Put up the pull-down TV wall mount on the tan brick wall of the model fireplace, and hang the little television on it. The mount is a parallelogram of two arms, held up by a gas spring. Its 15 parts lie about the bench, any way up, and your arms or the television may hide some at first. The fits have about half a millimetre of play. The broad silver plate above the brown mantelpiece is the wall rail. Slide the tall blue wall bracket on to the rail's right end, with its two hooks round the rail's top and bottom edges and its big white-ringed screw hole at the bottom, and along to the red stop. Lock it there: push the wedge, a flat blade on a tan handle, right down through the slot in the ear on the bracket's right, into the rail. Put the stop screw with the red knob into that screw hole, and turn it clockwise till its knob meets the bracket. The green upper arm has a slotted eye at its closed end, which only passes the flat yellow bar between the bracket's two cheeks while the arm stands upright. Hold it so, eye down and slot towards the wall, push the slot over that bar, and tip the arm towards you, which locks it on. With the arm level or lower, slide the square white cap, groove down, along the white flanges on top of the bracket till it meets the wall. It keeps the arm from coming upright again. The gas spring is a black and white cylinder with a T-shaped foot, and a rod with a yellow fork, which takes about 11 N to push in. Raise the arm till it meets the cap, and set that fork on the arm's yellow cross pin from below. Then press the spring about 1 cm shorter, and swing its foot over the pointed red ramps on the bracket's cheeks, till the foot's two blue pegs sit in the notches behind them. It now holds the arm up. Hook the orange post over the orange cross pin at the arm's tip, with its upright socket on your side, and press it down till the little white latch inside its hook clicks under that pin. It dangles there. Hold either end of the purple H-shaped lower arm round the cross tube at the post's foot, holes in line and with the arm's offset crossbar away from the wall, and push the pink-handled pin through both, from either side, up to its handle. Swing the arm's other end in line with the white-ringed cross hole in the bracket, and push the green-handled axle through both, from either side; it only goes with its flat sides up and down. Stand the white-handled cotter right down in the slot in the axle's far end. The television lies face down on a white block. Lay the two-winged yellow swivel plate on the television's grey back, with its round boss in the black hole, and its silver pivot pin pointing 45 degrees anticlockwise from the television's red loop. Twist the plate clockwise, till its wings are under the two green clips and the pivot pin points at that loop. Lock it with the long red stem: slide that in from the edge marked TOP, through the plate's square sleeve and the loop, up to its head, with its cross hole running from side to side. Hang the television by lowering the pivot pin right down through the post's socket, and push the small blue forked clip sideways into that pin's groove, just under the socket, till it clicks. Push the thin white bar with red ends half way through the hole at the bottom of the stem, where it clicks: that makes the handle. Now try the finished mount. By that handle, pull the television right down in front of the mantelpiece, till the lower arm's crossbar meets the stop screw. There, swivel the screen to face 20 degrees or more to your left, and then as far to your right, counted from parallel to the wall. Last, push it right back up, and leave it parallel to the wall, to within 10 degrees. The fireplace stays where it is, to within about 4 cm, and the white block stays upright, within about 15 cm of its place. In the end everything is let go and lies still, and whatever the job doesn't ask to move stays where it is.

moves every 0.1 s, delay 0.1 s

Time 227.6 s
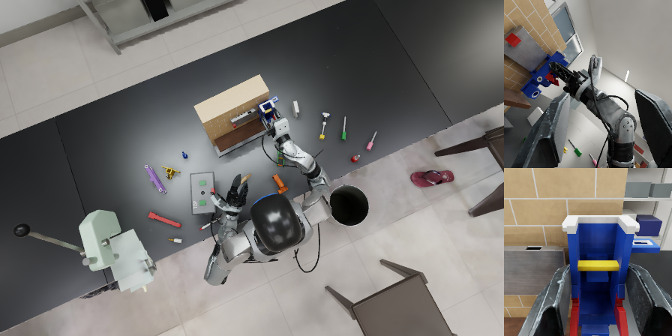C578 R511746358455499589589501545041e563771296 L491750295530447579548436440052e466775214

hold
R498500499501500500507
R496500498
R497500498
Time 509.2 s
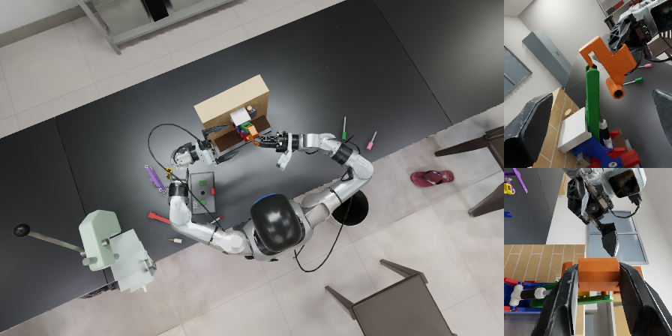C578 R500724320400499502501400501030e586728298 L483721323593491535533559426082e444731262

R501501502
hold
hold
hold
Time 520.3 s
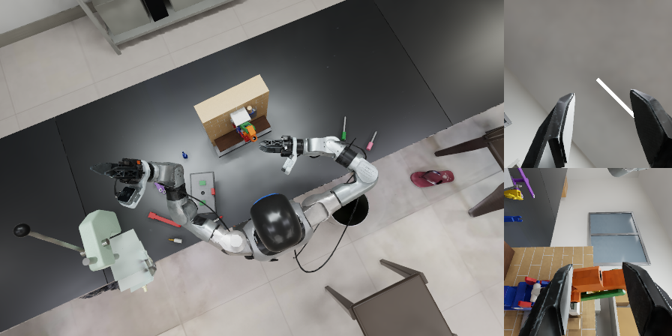C578 R504729317400499501501400503040e588724294 L411662283448416483585452478044e445731265

L456538490507505473500
L460543492507505473500
L463547496506506473500e501513504
L467550498507506473500e502514506
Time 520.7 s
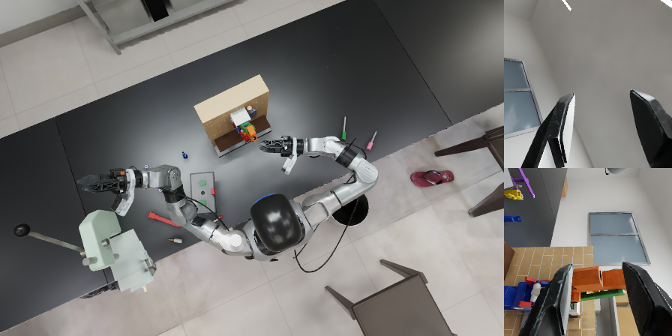C578 R504729317400499501501400503040e588724294 L395676278420443479560428466044e445733264

L472550498507506474500
L477550498507505474500
L480553503506506475500
L484556507506507474500
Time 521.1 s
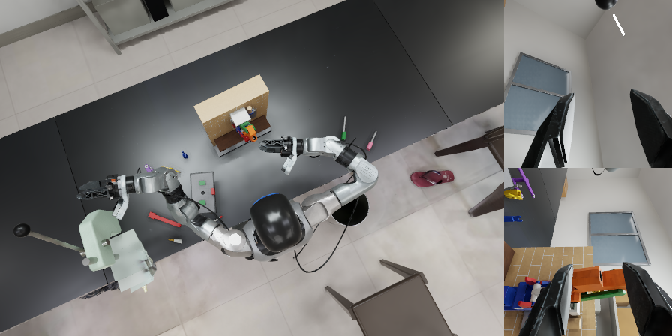C578 R504729317400499501501400503040e588724294 L383698276403483482524416451044e445737265

L487559511506509474500
L493559513506509474500e504514505
L497559514506509474500e505515507
L502555513506508475500
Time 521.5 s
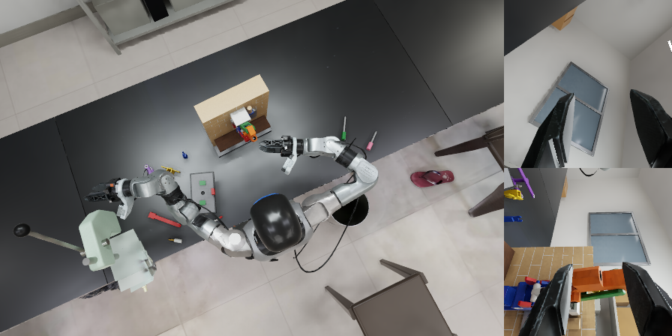C578 R504729317400499501501400503040e588724294 L379719280402517493490419442044e445739265

L504552509506507476500
L510553515506508476500
L514554518507509476500
L518552520507510476500
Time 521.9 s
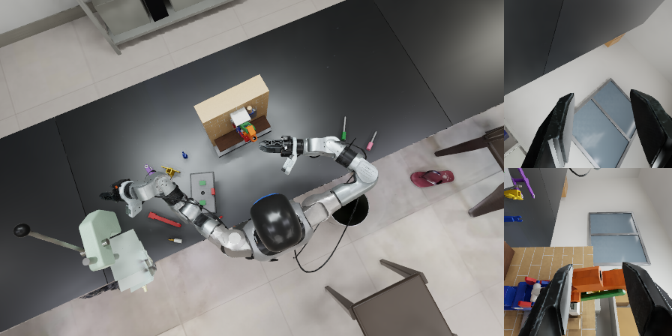C578 R504729317400499501501400503040e588724294 L381740284414550506458436436044e446743266

L521550520507510476500e505512505
L525546521507510476500e506512506
L526543518507509477500
L524535513506508480500
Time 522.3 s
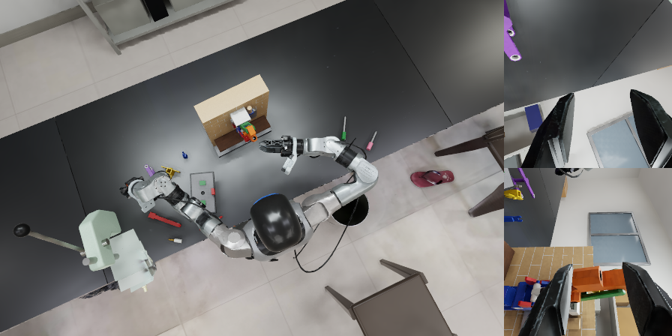C578 R504729317400499501501400503040e588724294 L390759292439575525431465437044e448747267

L525531514505508481500
L524524514505507484500
L521520512504506487500
L516514509502505491500
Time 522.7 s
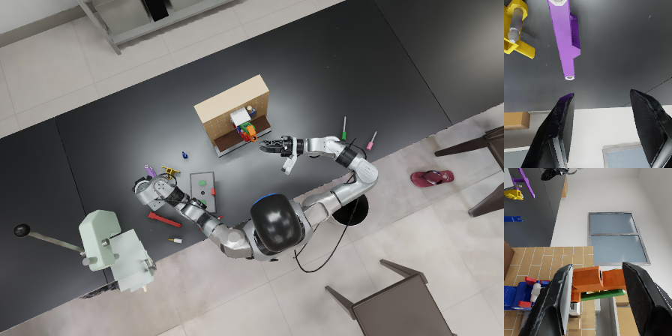C578 R504729317400499501501400503040e588724294 L399770297463585537420491440044e448750267

L513511507501505494500
L509507504499504497500
L506504503498503500500
L502499501498502502500
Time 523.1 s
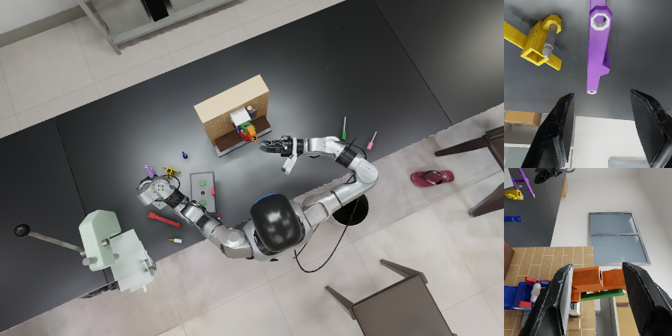C578 R504729317400499501501400503040e588724294 L403775299474587542418504443044e447751265

L499498499497501503500
L498498498497501504500
L497498498496501505500
L497498498496501505500
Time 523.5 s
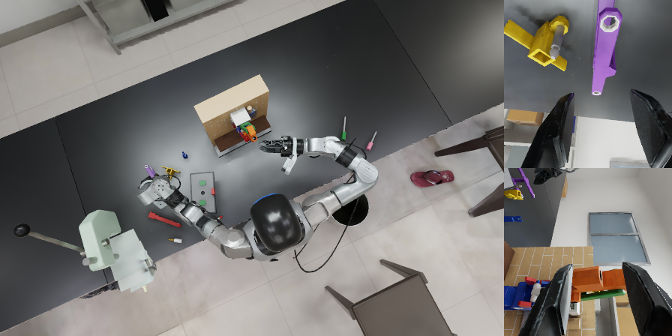C578 R504729317400499501501400503040e588724294 L404775299476587543418505444044e447751264

L497498498496501505500
L497497498497501505500
L497497498497501504500
L497498498497501504500
L497498498496501504500
L497497498496501505500
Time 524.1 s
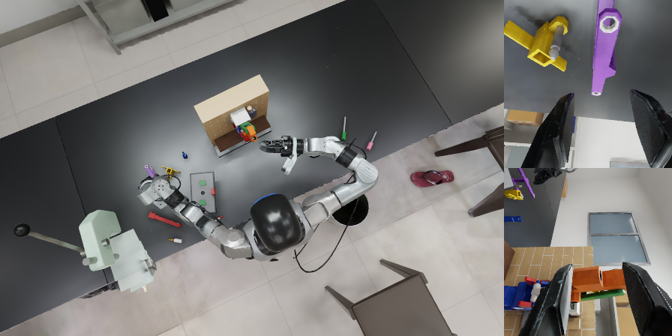C578 R504729317400499501501400503040e588724294 L404775299476587543418505444044e447751264

L497497498497501505500
L497497498497501505500
L497497498497501505500
L497498498496501504500
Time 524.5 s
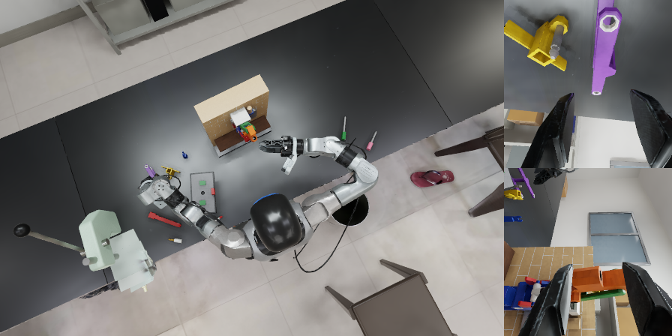C578 R504729317400499501501400503040e588724294 L404775299476587543418505444044e447751264

L497498498496501504500
L496498497496501504500
L496497498497501505500
L496497498497501505500
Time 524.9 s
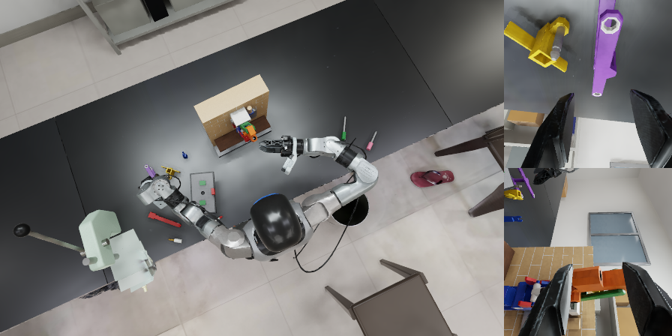C578 R504729317400499501501400503040e588724294 L404775299477587543418506444044e447751264

L497497498497501505500
L497497498497501505500
L497497498497501505500
L497498498497501504500
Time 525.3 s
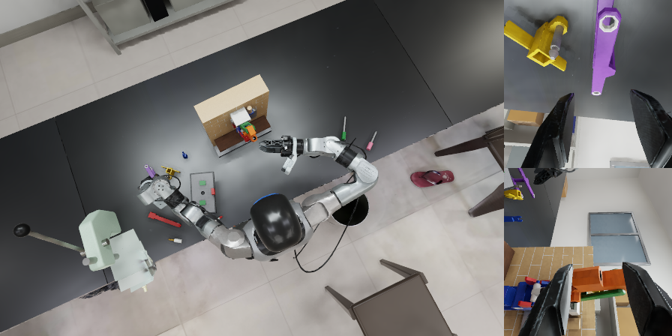C578 R504729317400499501501400503040e588724294 L404775299476587543417505444044e447751264

L497498498496501504500
L497498498496501504500
L497498498496501505500
L497497498497501505500
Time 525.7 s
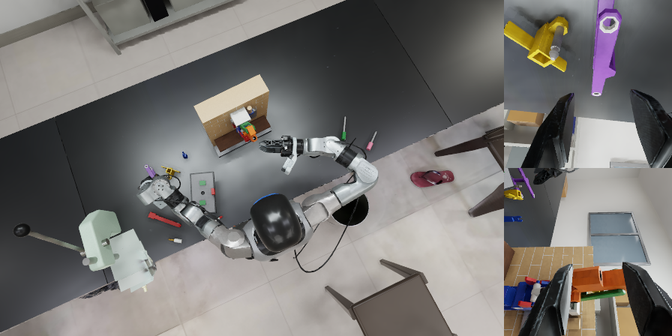C578 R504729317400499501501400503040e588724294 L404775299476587543418505444044e447751264

L497497498497501505500
L497498498497501504500
L497498498497501504500
L497498498496501504500
